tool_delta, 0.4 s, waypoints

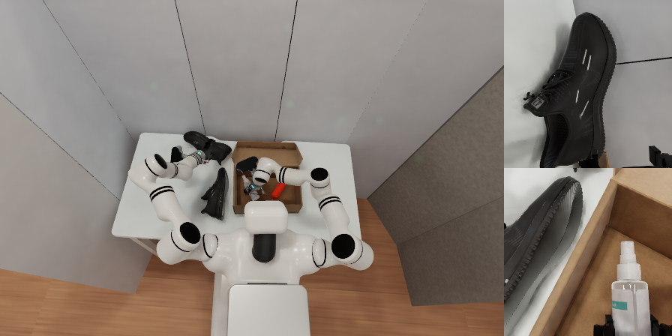R 18 1240 531, -11 98 17, 89 2 46, 42. L -179 1166 730, 28 63 73, 20 -78 59, 62. Camera 1329, 1 88 47, 100 -2 0

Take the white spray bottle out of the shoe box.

R479498396492498532458 L500500500500500500500
